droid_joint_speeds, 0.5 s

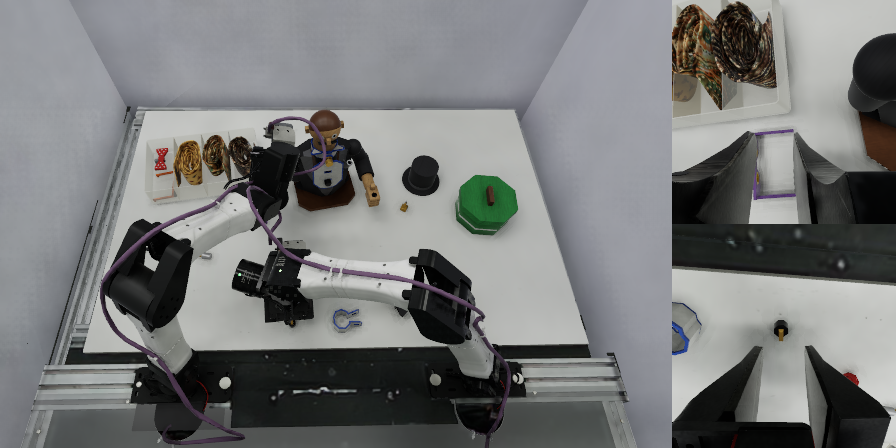R joints 73 118 96 -61 15 68, 129 87 61, 27 4 -96, -9 100 2, 37. L joints -32 101 68 -2 -38 -7, 446 152 137, 87 19 -45, 8 -97 -25, 27. Camera -170 17 962, 50 -3 -87, -2 -100 3

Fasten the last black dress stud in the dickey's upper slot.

[0.00, 0.01, -0.01, 0.03, 0.00, 0.00, 0.59, 0.00, 0.00, 0.00, 0.00, 0.00, 0.00, 0.69]
